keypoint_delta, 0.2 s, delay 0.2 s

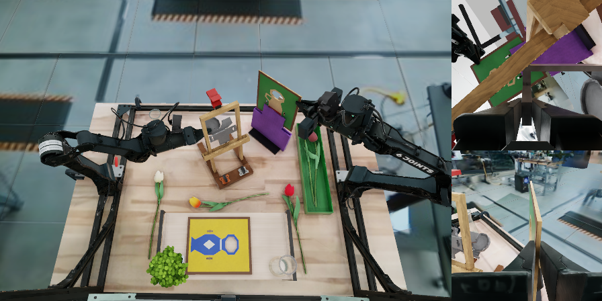R 231 715 495, -70 25 67, 69 0 72, 4. L -65 842 466, 94 7 34, -22 88 42, 10. Camera 1040, 0 91 42, 100 0 0

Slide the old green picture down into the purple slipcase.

R499528501502498503495498497 L500500500502491496498509504
